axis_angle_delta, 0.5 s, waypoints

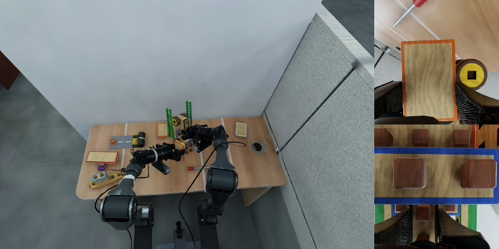R 362 -57 170, 48 64 -60, -59 74 32, 31. L 269 -17 150, 45 -73 -52, 64 67 -39, 63. Camera -173 -37 1026, 56 -3 -83, -4 -100 0

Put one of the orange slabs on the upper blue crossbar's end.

right position: 0.0 0.0 0.0; gripper: 0.0
left position: 0.4 -0.5 0.0; rotation: -0.96 -0.28 0.06 0.7; gripper: 2.2
